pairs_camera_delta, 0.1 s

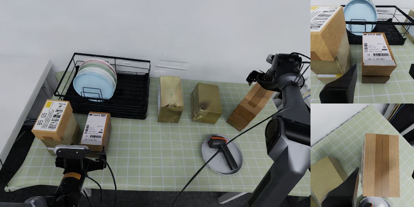R 445 -58 761, 22 27 94, 76 55 -34, 99. L -233 156 638, -3 -42 91, 99 9 8, 99. Camera 765, 11 -61 -79

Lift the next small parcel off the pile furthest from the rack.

R: position x=+5 y=+3 z=+14 rotation rx=+0.1 ry=+0.0 rz=+0.1 grip=+1 | L: position x=+0 y=+0 z=+0 grip=+1
